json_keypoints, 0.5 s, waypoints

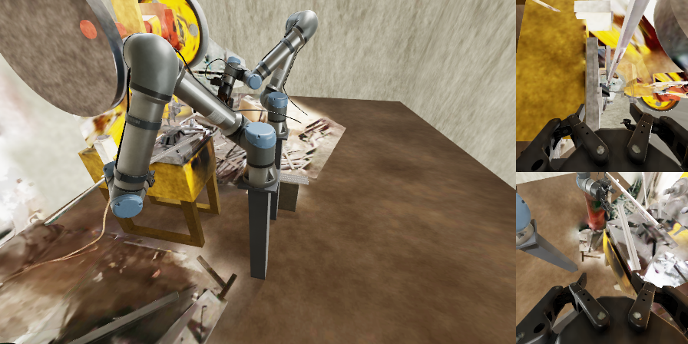R 324 -116 142, 20 54 -82, 93 -36 0, 87. L 528 265 20, 38 -93 0, -1 -1 100, 88. Camera -141 956 527, 17 -81 -57, -98 -21 0
{"right": {"points": [299.8, -180.9, 240.1, 274.1, -97.2, 142.1, 374.4, -135.3, 141.9]}, "left": {"points": [483.4, 376.0, 21.0, 528.1, 264.4, 74.2, 528.8, 265.2, -33.3]}}

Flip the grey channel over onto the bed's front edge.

{"right": {"points": [298.6, -180.5, 240.1, 293.6, -104.2, 141.9, 355.1, -128.6, 142.1]}, "left": {"points": [486.1, 364.1, 12.8, 531.1, 252.8, 45.3, 531.3, 253.1, -20.5]}}
